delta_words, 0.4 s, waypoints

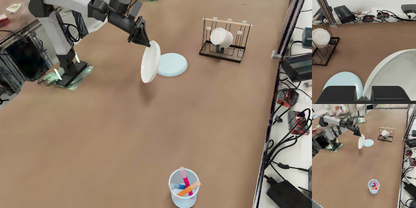R -92 566 857, 83 52 -19, -30 12 -95, 1. Camera 768, -7 75 66, 100 10 0

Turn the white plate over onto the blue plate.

R right 65 up 50 away 49 tipaway 35 cw 7 tipright 26 close 1
